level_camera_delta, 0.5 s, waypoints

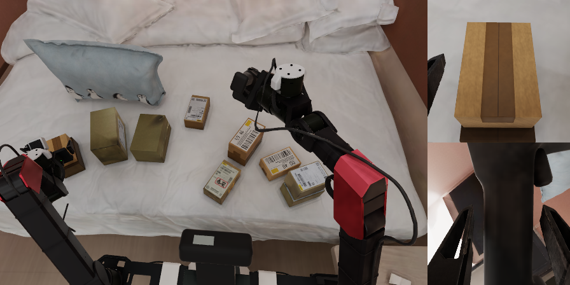R 82 488 499, -45 27 85, -40 79 -47, 44. L -596 766 450, -42 35 84, 89 -2 45, 98. Camera 919, -2 85 52, 100 2 0

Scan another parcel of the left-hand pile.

R500500500500500500456 L488504498499498502501
